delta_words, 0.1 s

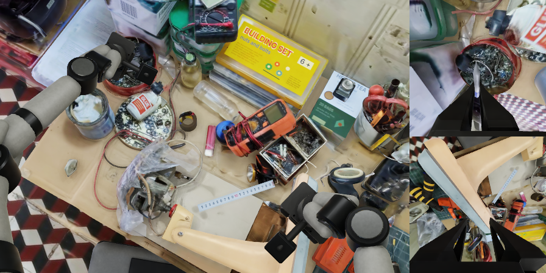R 203 1028 130, -1 100 0, -71 -1 70, 45. L -195 1214 564, 13 91 39, -47 40 -78, 9. Camera 1309, 1 96 28, 100 -1 0

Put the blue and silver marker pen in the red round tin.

R right 0 close 1 L right 2 down 15 away 1 tipaway 0 close 6
